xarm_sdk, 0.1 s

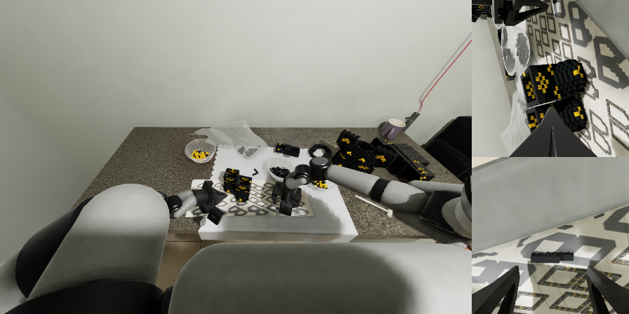R 414 -132 34, -12 5 -99, 33 94 0, 60. L 409 109 117, 41 -74 -53, -38 39 -84, 0. Base. Camera 66 61 671, 70 1 -71, 0 -100 -1
right.set_servo_cartesian([413.8, -132.4, 34.0, 179.8, -7.5, 160.7])
right.set_gripper_position(570)
left.set_servo_cartesian([408.8, 108.9, 117.5, -122.1, -7.1, -146.6])
left.set_gripper_position(0)
base.move(0.0, 0.0, 0.0)

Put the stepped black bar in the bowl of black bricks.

right.set_servo_cartesian([413.8, -131.4, 21.7, 179.6, -7.5, 160.7])
right.set_gripper_position(583)
left.set_servo_cartesian([408.9, 108.9, 117.5, -122.1, -7.1, -146.7])
